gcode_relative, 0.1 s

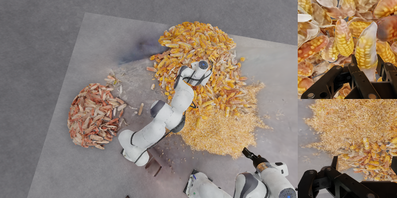R 348 -352 383, 45 0 -89, -1 100 0, 88. L 734 156 92, 9 -3 -100, -99 6 -9, 34. Camera 136 268 1374, 19 11 -98, 50 -87 0

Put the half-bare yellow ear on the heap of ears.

T2 G91 G1 X0.1 Y0.1 Z-1.3 A0.0 B0.0 C0.0 S0.0
